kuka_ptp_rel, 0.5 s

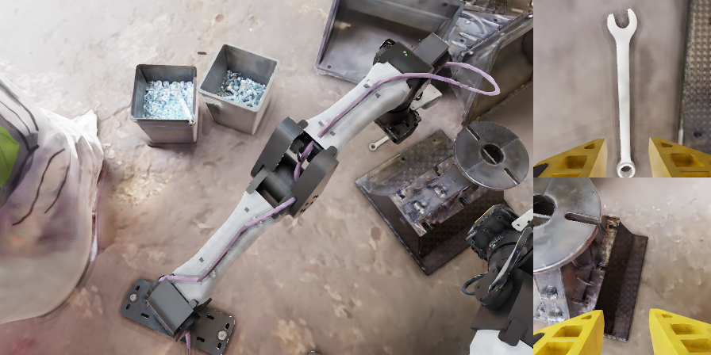R joints -14 59 61 -49 6 6, 280 -254 236, 64 -26 -72, -38 -93 0, 29. L joints -25 153 147 -71 8 7, 500 -86 44, 17 -22 -96, -56 -83 10, 27. Camera 17 30 785, 35 11 -93, 37 -93 3

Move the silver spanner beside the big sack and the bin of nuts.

R: GRIP(30.4)
L: PTP_REL {A1 -0.05, A2 -1.38, A3 -8.37, A4 6.96, A5 -0.67, A6 0.29}
L: GRIP(22.0)
